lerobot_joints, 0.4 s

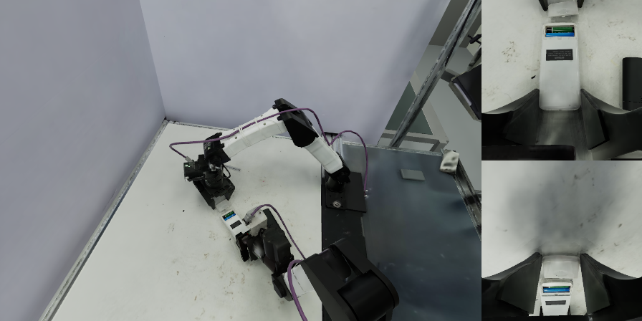R joints 20 131 104 -61 12 63, 408 -158 17, 12 -18 -98, -68 -73 5, 50. L joints -52 112 36 53 -6 -3, 291 -34 19, 65 -66 -38, -71 -71 0, 54. Camera 234 381 826, 12 -67 -73, -98 -19 1
{"right_j1.pos": 19.9, "right_j2.pos": 130.6, "right_j3.pos": 104.4, "right_j4.pos": -61.4, "right_j5.pos": 12.4, "right_j6.pos": 62.5, "right_grip.pos": 55, "left_j1.pos": -51.8, "left_j2.pos": 111.6, "left_j3.pos": 36.0, "left_j4.pos": 53.2, "left_j5.pos": -6.2, "left_j6.pos": -3.3, "left_grip.pos": 60}

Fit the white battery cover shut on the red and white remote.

{"right_j1.pos": 21.4, "right_j2.pos": 127.4, "right_j3.pos": 99.8, "right_j4.pos": -54.6, "right_j5.pos": 21.8, "right_j6.pos": 64.4, "right_grip.pos": 42, "left_j1.pos": -51.9, "left_j2.pos": 112.5, "left_j3.pos": 35.2, "left_j4.pos": 49.2, "left_j5.pos": -6.5, "left_j6.pos": -3.5, "left_grip.pos": 22}
